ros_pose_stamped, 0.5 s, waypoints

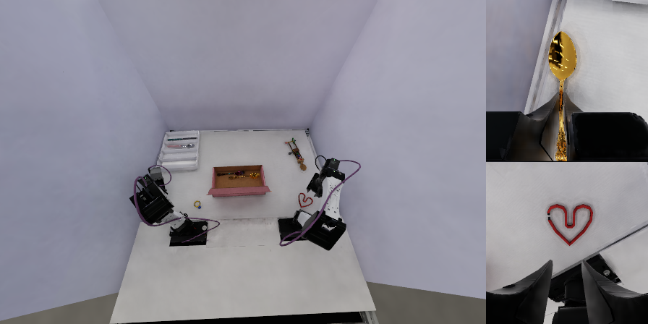R 151 -391 133, 22 -15 -96, -61 -79 -1, 36. L 259 524 21, 65 33 -68, 28 -94 -19, 5. Camera -167 16 957, 54 -3 -84, -3 -100 1
right_pose: {position: {x: 0.1514, y: -0.3913, z: 0.1334}, orientation: {x: 0.938, y: -0.320, z: 0.129, w: 0.038}}
right_gripper: {position: 0.0357}
left_pose: {position: {x: 0.2586, y: 0.5243, z: 0.0208}, orientation: {x: -0.912, y: -0.093, z: -0.371, w: 0.145}}
left_gripper: {position: 0.0046}

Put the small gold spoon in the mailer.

right_pose: {position: {x: 0.1514, y: -0.3913, z: 0.1334}, orientation: {x: 0.938, y: -0.319, z: 0.129, w: 0.037}}
right_gripper: {position: 0.0359}
left_pose: {position: {x: 0.2637, y: 0.4704, z: 0.1016}, orientation: {x: -0.917, y: -0.013, z: -0.382, w: 0.112}}
left_gripper: {position: 0.0000}
